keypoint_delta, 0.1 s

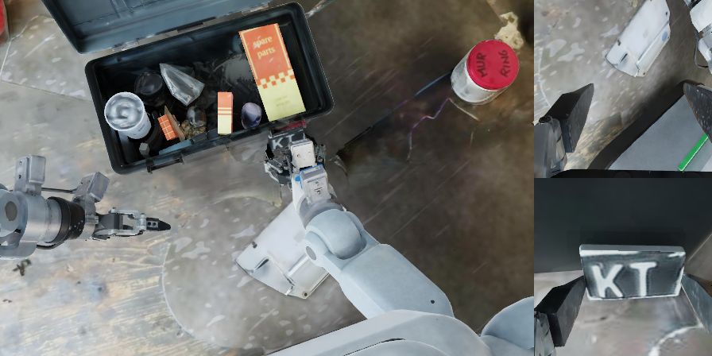R 39 1328 292, -24 66 71, 96 4 28, 76. L -191 1129 96, 67 74 -1, 74 -67 6, 72. Camera 1358, 0 99 16, 100 0 0

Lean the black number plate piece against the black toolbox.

R500501501514500504485499496 L500500500504497500498503500
